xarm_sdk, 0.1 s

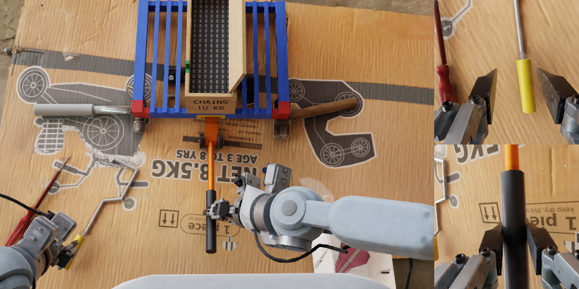R 241 24 85, 10 51 -85, -19 -83 -52, 23. L 195 323 109, 29 -7 -95, -56 -82 -11, 40. Camera 107 12 1219, 25 0 -97, -1 -100 0
right.set_servo_cartesian([241.2, 24.4, 85.1, -148.4, 0.7, -12.5])
right.set_gripper_position(196)
left.set_servo_cartesian([195.0, 322.9, 109.2, -173.6, -16.2, -35.8])
left.set_gripper_position(334)

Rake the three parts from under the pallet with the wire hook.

right.set_servo_cartesian([241.9, 22.9, 84.1, -148.6, 0.6, -12.6])
right.set_gripper_position(0)
left.set_servo_cartesian([175.9, 326.5, 105.4, -174.2, -17.2, -32.7])
left.set_gripper_position(331)
